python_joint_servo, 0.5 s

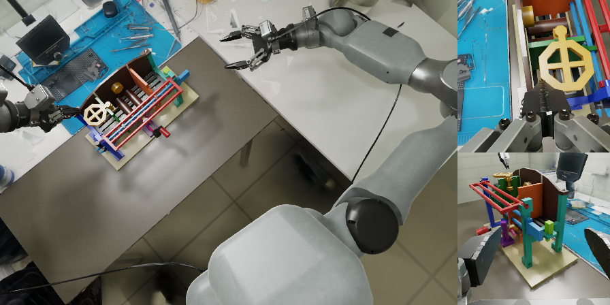R joints -138 -14 86 85 88 16 -58, 530 -234 214, 40 90 -17, 91 -40 0, 80. L joints -59 -50 101 -66 -71 13 70, 594 170 219, 8 -58 -81, -99 -14 0, 0. Camera 98 34 1074, 22 -14 -96, -55 -84 0
right.servo_j([-2.408, -0.236, 1.506, 1.479, 1.535, 0.277, -1.008])
right.gripper.move(0.080)
left.servo_j([-1.038, -0.872, 1.761, -1.152, -1.239, 0.220, 1.227])
left.gripper.move(0.000)

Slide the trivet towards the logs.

left.servo_j([-1.020, -0.869, 1.763, -1.160, -1.236, 0.206, 1.207])
